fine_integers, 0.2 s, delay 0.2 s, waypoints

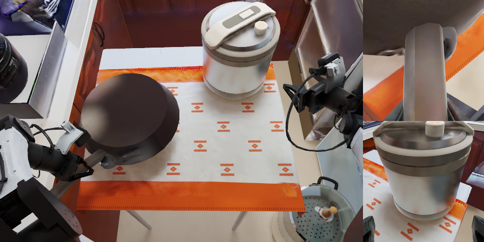R 457 -242 241, 79 54 -30, 56 -83 -1, 89. L 249 337 145, 10 -46 -88, -49 -79 36, 31. Camera -1 19 852, 49 7 -87, 2 -100 -7
45716,-24240,24100,-21771,-6624,-15976,8901,24870,33691,14477,26023,-6451,2968,3108

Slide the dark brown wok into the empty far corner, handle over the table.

45755,-24165,24058,-21622,-6707,-15951,8818,24783,33330,14686,25724,-6648,3070,0
